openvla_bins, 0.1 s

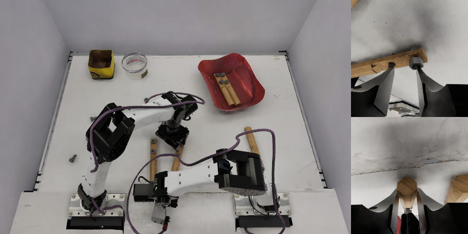R -12 244 960, 6 24 97, -98 -19 11, 27. L 14 114 1003, -4 53 85, 60 -67 44, 38. Camera 978, 0 -49 -87

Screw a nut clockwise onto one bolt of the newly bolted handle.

128 128 128 128 128 128 0 128 129 130 129 126 125 106
